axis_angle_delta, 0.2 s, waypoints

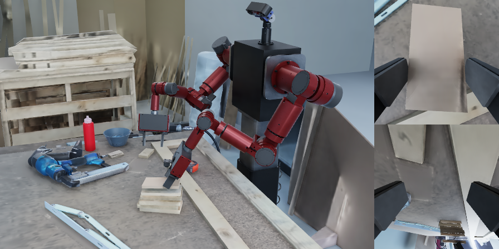R 486 -195 88, 16 28 -95, -91 42 -3, 78. L 552 266 126, 46 -19 -87, -37 -93 0, 71. Camera 990 1675 893, -32 -88 -34, -94 34 0

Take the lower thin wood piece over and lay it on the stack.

right position: 0.6 -8.5 -3.8; rotation: -0.07 0.18 -0.98 13.9
left position: 0.0 0.0 0.0; rotation: -0.03 0.05 -1.00 0.1; gripper: 6.4
